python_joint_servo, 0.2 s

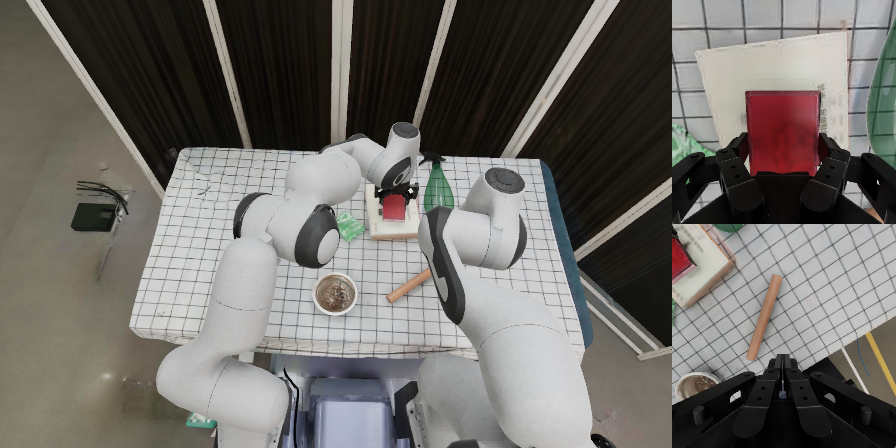R joints -16 -41 16 -159 11 119 -20, 323 -254 273, 0 -1 -100, -57 -82 1, 1. L joints -17 49 -20 -81 15 128 -82, 611 -147 78, -3 -5 -100, -5 -100 5, 68. Camera -86 44 1150, 49 0 -87, 2 -100 1
right.servo_j([-0.283, -0.721, 0.273, -2.780, 0.196, 2.068, -0.356])
right.gripper.move(0.001)
left.servo_j([-0.291, 0.860, -0.357, -1.416, 0.264, 2.228, -1.423])
left.gripper.move(0.068)

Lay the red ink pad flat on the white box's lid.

right.gripper.move(0.000)
left.servo_j([-0.342, 0.921, -0.305, -1.347, 0.310, 2.230, -1.478])
left.gripper.move(0.028)
